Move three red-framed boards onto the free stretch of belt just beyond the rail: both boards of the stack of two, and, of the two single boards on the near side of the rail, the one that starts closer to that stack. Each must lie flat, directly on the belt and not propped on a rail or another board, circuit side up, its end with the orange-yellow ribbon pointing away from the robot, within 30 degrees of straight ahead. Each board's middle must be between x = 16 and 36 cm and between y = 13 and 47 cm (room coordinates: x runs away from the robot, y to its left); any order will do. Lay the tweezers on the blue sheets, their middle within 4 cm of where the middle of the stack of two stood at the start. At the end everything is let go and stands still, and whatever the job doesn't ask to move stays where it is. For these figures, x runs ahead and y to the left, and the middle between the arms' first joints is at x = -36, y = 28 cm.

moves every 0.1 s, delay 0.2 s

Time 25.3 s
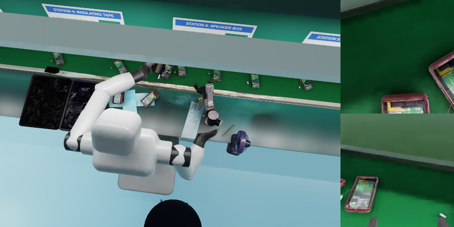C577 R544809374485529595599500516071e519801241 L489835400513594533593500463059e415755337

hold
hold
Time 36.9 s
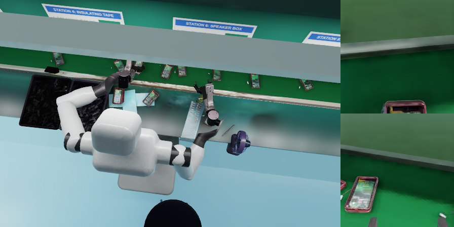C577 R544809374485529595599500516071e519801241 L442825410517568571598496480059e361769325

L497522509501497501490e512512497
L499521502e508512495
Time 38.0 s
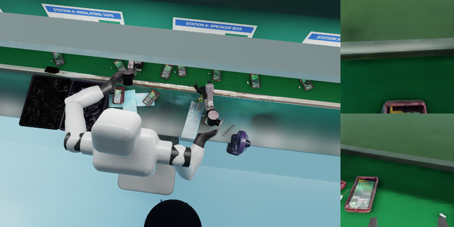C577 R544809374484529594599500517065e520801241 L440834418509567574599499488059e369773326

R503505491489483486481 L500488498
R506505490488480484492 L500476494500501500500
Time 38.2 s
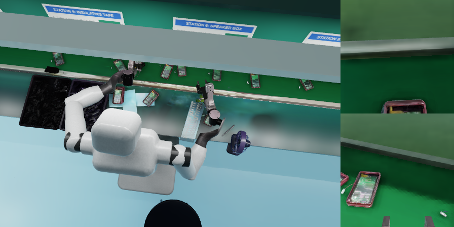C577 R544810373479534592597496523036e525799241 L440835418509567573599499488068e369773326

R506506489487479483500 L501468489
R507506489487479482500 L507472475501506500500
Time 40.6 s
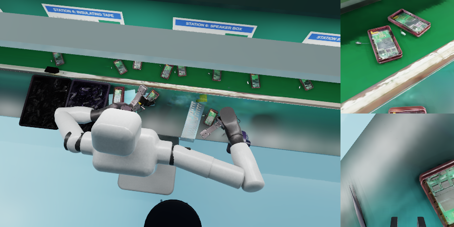C577 R572824307507600507442498582023e573719235 L463825353545567559579500439069e353778310

R510507480498499499500
R505504491
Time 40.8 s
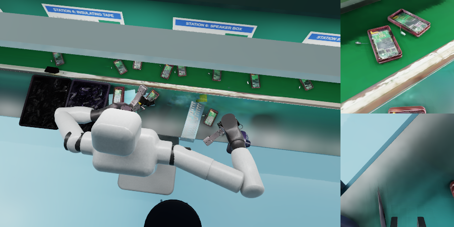C577 R576826300508599507440499580023e571715231 L463825353545567559579500439070e353778310

R502502495
hold
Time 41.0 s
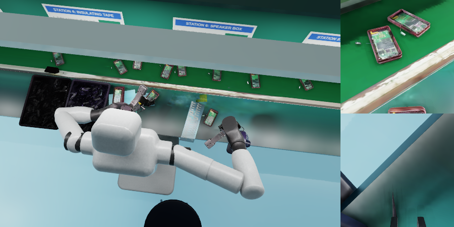C577 R577828298508599507439500579023e570713231 L463825353546567559579500439069e353778310

hold
hold
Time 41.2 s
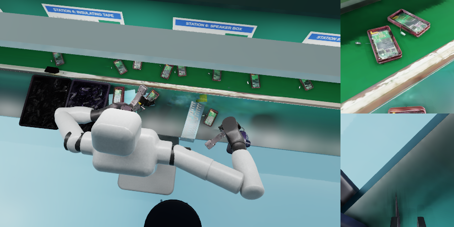C577 R578828297508599506439500579023e570713231 L463825353546567559579500439070e353779310

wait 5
R501500500500500500495 L501503499
R502500500500500500495 L502506498
L501506498
R503502500 L500506499
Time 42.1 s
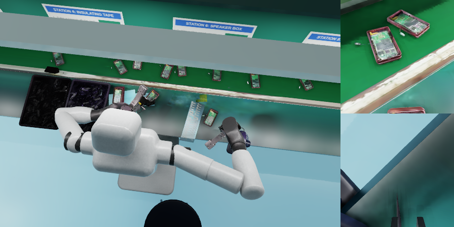C577 R578828297508599506439500579020e570713231 L463825352546567559579500439069e353779310

R505503501 L500506500
R505503501 L500507499
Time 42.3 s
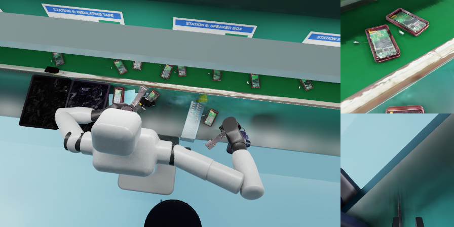C577 R578828297509599506439500579019e570713231 L463826352546567559579500439069e354779310

R505503501 L500507499
R505504500 L500508499
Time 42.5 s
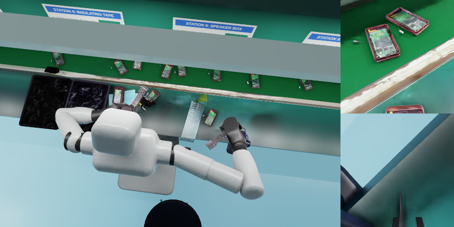C577 R580828297509599506439500579019e570713231 L463827352546567559579500439069e354779310

R505503500 L500508500
R502505500 L499507500
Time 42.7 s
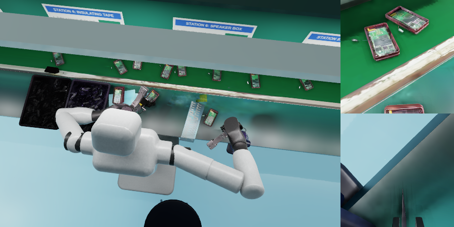C577 R581829297509599506439500579019e570713231 L464828352546567559579500439069e354780310

R501507501 L499507500
R500506501 L499507500
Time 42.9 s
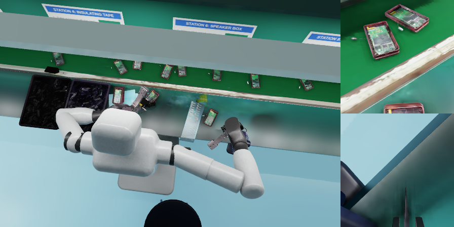C577 R582830297509599506439500579019e571714232 L464829352546567559579500439069e354780309

R500506501 L499505500
R499506501 L499502500
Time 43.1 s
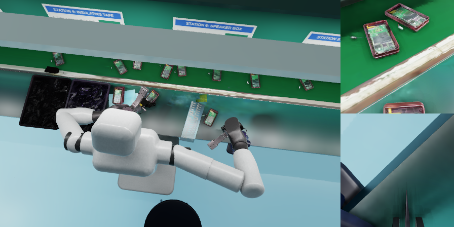C577 R582831297509599506439500579019e571714232 L464830352546567559579500439069e354780309

R499506501
R500504501
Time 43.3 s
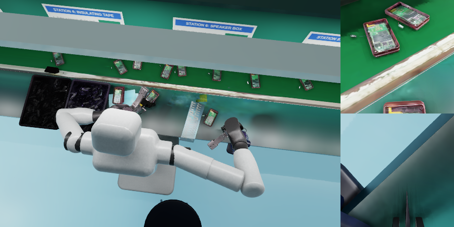C577 R582832297509599506439500579019e571714233 L464831352546567559579500439069e354780309

R500504500
R499504500
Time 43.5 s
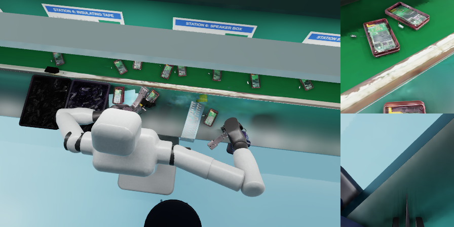C577 R582833297509599506439500579019e572715233 L464831352546567559579500439069e354780309

R499504501
R499503501
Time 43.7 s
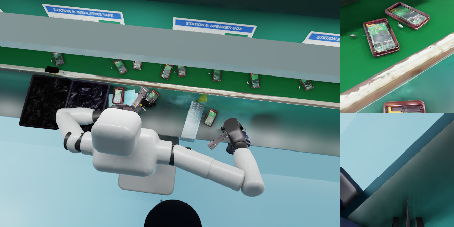C577 R582834297509599506439500579019e572715233 L464831352546567559579500439069e354780309

R500500500 L500500500
hold
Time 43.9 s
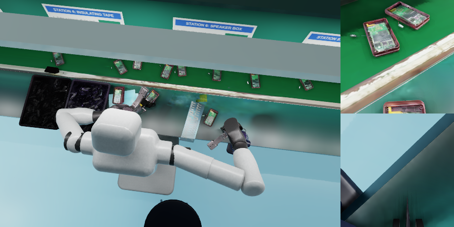C577 R582834297508599506439500579018e572715234 L464831352546567559579500439070e354780309

R500499500
hold
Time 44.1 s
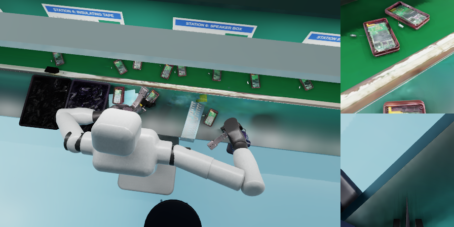C577 R582834297508599506439500579017e572715234 L464831352546567559579500439070e354780309

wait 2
R499500500500500500483 L500500500500500500460
R499500500500500500483 L500500500500500500460
R500500500500500500491 L500500500500500500460
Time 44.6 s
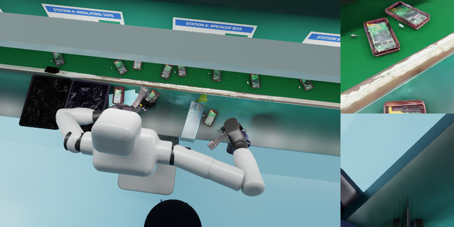C577 R582834296508599506439500579013e572715234 L463831352546567559579500439064e354780309

R501500500500500500496 L500500500500500500460
R500500500500500500495 L500500500500500500460
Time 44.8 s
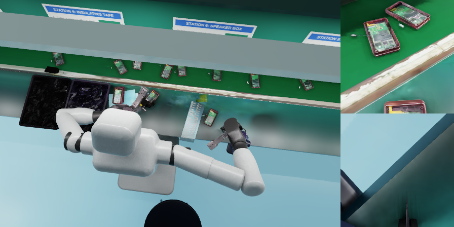C577 R582834296508599506439500579006e572715234 L463831352546567559579500439059e354780309

R500500500500500500496
R499496501 L501494501
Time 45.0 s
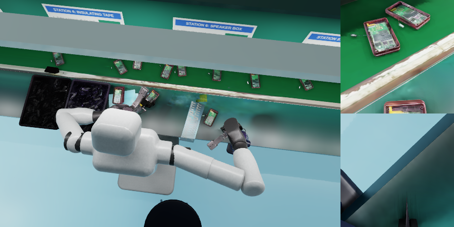C577 R582834296508599506439500579006e572715233 L463831352546567559579500439059e354780309

R499492501 L502488502
R495483503 L504479511
R492477505 L505472519501498499490
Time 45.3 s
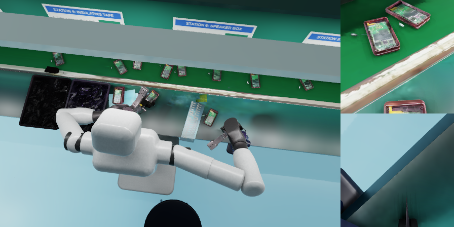C577 R582833296508599506439500579006e572715233 L463830352545567558579500439059e354780310

R492480506 L503477537502494499490
R494485505 L503486549501492499490
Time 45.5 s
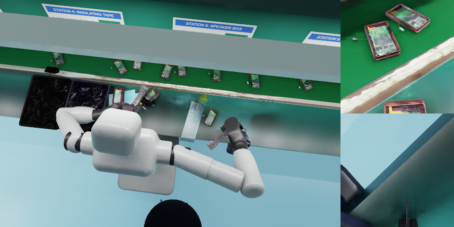C577 R580829296508600505439501579006e571714232 L464827354545568558580499440059e355779311

R497492503 L501494560501490500490e521507509
R499497502 L501497565501489500490e525509509
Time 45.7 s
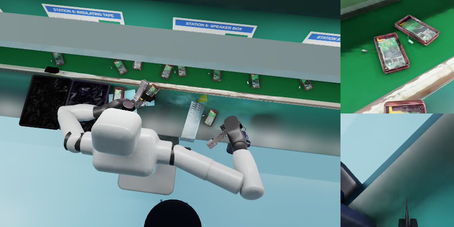C577 R579826297508599506439501579006e570713230 L465823362542567560582499443059e358779313

L501500564500488499490
L500500564501489499490
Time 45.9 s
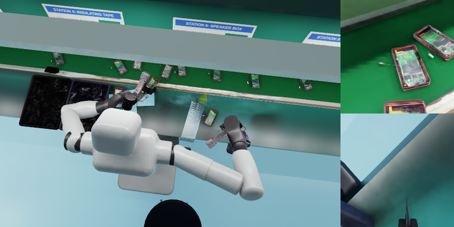C577 R579824298508599506439500579006e570712230 L465823374538567564586500449059e362780316

L501498564501489500490
L500498565501489500490
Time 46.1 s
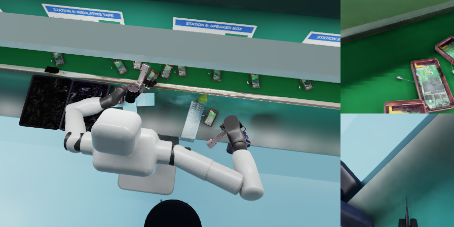C577 R579824298508599506439500579006e570712230 L465823387533567566590499456059e368781318

L501499561501490499490e536498514
L499502558501489500490e538497512
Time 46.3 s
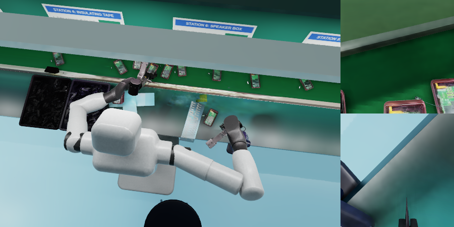C577 R579824298508599506439500579006e570712230 L464824399527567569593500463059e374780322

L501513540499492500490
L501519526500496500490
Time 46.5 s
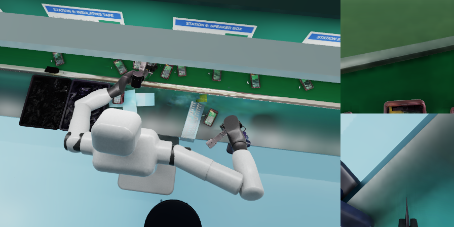C577 R578824298508599506439500579006e570712230 L464824412522567571596500470059e380780325

L499522512
L500521504
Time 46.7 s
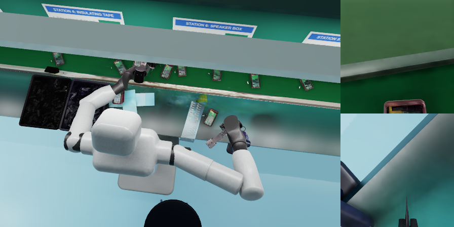C577 R578824298508599506439500579006e570712230 L464827419519567572597500475059e386779327

L501514500
L500509499
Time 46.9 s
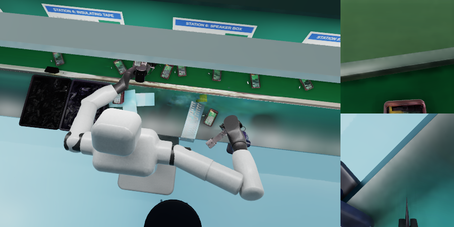C577 R578824298508599506439500579006e570712230 L464831421518567572597500476059e388779327

L501503500
hold
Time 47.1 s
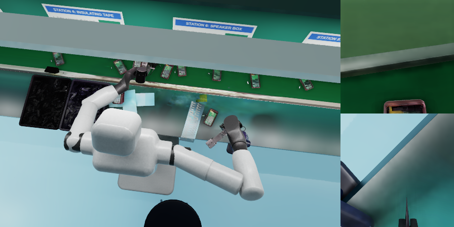C577 R578824298508599506439500579006e570712230 L464834421518567572597500476059e389780327

hold
hold
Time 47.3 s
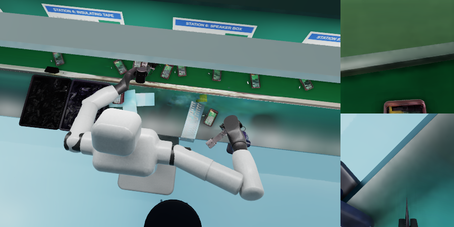C577 R578824298508599506439500579006e570712230 L464835421518567572597500476059e389780326

hold
R493500504 L500500500500500499514
R486500508 L500500500500500499513
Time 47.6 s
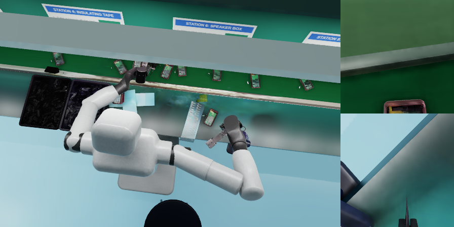C577 R578824298508599506439500579006e570712230 L464835421518567572597500476059e389780326

R469500519 L499494499500499500511
R458500527 L498489498
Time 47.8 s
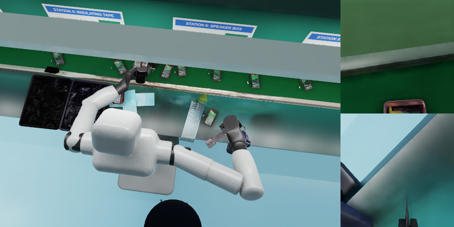C577 R577824299509599506439501580006e570713230 L465835421518567572597500476063e389780326

R448500533 L496478495
R445500534 L492470494
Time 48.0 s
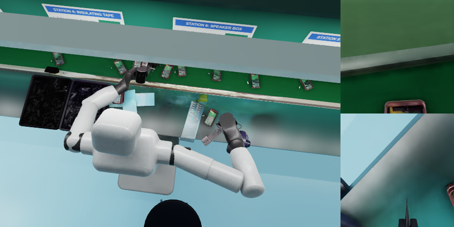C577 R571824302509599505440501580006e572715233 L464833421518567572597500476070e389780326

R442500532 L477470492
R441500529 L464474491
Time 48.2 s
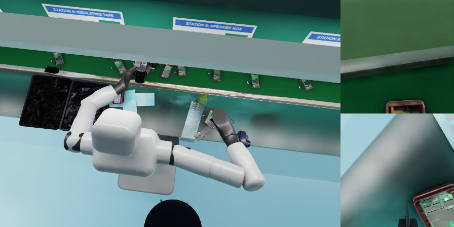C577 R561824309510599505440501580006e574720238 L463829419518567572597500476070e386779326

R439500525 L448482489501500500500
R437500523 L442486487e449502476
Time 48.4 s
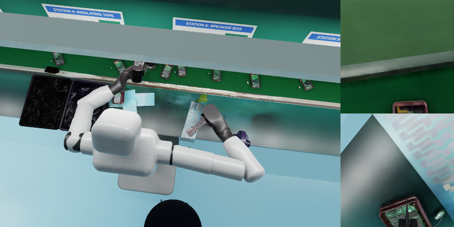C577 R550824314510599505440501580006e577727246 L459823417518567572597499476070e380779325

R437499522 L437489487501499500500e449500472
R437499521 L439489486
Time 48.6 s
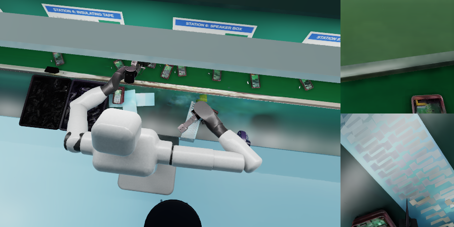C577 R538824319510599505440501580006e578734255 L448819415518566573597500476070e371779322

R438499521 L438488486501499500500
R442497524 L438488487
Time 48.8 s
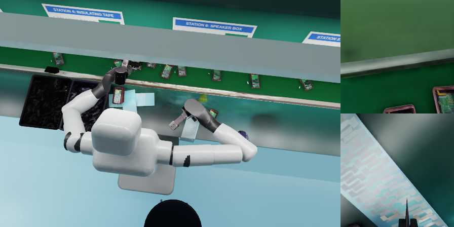C577 R525824322508600505440501580006e577740267 L436817412518566573597499476070e360778316

R442497523 L440489487
R441498521 L443489488501499501500
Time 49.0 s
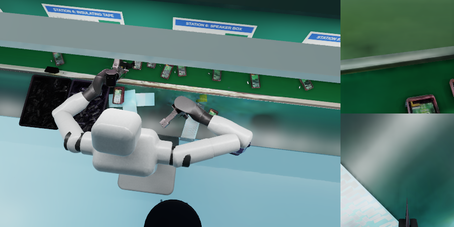C577 R512824326508600505440500580006e573741282 L424814409518565574597499477070e350775311

R441499521 L458491491e474484475
R440500520 L472495494e484490482
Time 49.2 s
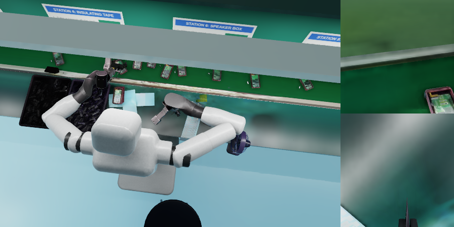C577 R501823330508600506440500580006e566741296 L412812407518565574597499477070e342770305

R440500520 L488499496
R440500519 L495499499
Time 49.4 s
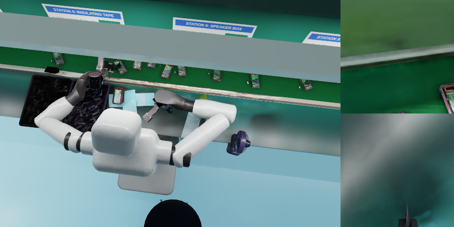C577 R489823334508599506440500580006e557741308 L405810405517565574597500477070e337767301

R444503519
R447506518501500500496
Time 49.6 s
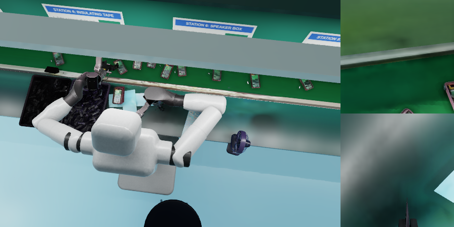C577 R477823338508599506439501580006e547741317 L402810405517565574597500478070e336766299

R458513514e456497519
R468520510e463497513
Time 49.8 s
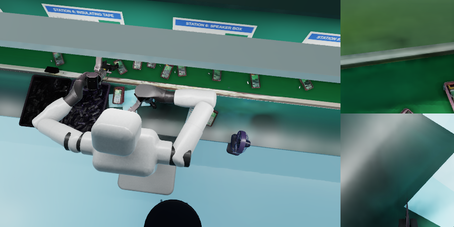C577 R466824342508599506439500579006e536741323 L402810405517565574597500478070e335766299

R484519509
R491518504
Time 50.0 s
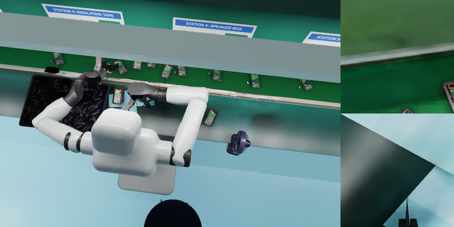C577 R457827344508600506440500580006e528742326 L402810405517565574597500478070e335766299

R496513501
R498508500e492489503
